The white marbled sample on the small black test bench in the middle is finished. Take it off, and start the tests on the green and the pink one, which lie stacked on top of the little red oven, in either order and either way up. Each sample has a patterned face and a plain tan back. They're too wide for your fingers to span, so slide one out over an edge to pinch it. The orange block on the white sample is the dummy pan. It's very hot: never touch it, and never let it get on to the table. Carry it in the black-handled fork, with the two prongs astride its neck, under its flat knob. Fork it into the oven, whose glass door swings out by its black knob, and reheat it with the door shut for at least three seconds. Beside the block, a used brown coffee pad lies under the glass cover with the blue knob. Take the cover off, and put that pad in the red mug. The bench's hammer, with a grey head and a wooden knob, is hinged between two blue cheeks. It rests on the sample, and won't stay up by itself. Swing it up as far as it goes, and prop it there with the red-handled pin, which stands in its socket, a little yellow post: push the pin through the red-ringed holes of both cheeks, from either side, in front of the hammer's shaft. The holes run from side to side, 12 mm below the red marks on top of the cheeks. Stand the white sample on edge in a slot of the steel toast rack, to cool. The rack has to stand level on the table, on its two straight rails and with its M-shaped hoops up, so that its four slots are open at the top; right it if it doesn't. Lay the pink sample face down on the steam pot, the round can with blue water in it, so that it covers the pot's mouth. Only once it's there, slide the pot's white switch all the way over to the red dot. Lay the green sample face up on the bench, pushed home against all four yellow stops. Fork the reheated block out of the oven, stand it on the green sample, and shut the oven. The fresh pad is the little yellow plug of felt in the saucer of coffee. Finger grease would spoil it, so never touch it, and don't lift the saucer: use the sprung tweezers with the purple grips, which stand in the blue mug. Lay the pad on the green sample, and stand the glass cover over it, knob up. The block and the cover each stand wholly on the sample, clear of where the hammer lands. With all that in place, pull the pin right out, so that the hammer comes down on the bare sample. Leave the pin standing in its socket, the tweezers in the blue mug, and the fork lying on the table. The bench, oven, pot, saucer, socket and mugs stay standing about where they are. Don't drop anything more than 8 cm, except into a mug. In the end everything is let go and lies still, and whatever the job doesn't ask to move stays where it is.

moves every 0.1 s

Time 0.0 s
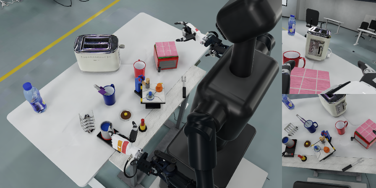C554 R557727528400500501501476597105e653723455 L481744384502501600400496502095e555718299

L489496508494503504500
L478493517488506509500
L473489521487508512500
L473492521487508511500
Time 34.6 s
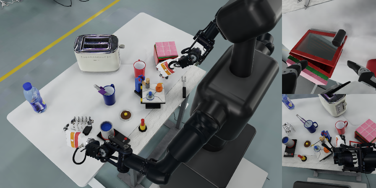C554 R543758483507576564419542459068e606673493 L428752389498541591400500498088e520723322

R504478509489511499500
R500476513489513500510
R501483511488513499510
R502487512488513499511
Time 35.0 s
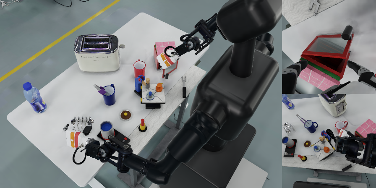C554 R545751487520586547413538468071e612667494 L428752389498541591400500498088e520723322

R501489512488513500511
R502492512488513499508
R502494513488513499506
R502496513488513499500
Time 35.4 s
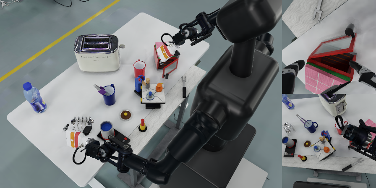C554 R546748491529592526409535478078e615665495 L428752389498541591400500498088e520723322

R503499512488513499500
R503506512488513499500
R504511512488513498500
R505523505492508499500
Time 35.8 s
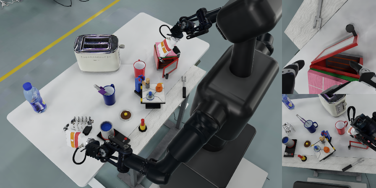C554 R547751495533594505406533489078e617667495 L428752389498541591400500498088e520723322

R504532499497503500500
R514523486
R522508476
R518501479
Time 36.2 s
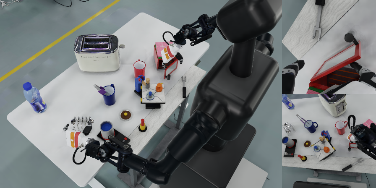C554 R553758489533594503406533490078e620670496 L428752389498541591400500498088e520723322

R521501482
R527500482
R523501485
R525501490e522502499
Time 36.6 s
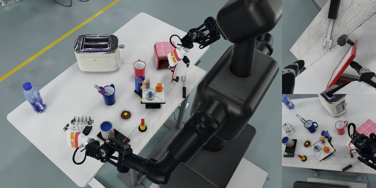C554 R562758483533594503406533489078e627670496 L428752389498541591400500498088e520723322

R530501491e527500498
R528502493
R522501497
R519501500
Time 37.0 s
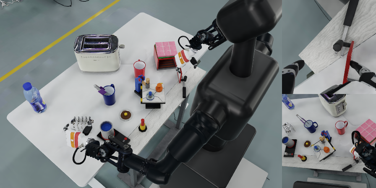C554 R572758481533594503406533489078e636669495 L428752389498541591400500498088e520723322

R517501501
R514501501
R512501500
R508501499
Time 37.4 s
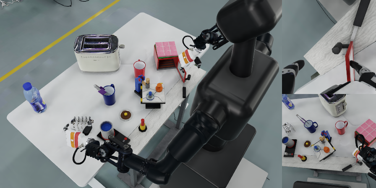C554 R577758482533594503406533490079e640667494 L428752389498541591400500498088e520723322

R507501500
R507501501
R508501501
R508501501
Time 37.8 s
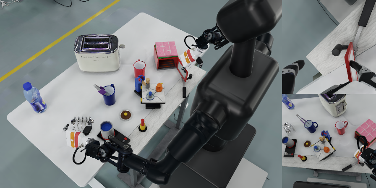C554 R579758482533594503406533490079e642666493 L428752389498541591400500498088e520723322

R507500501
R504500500
hold
hold
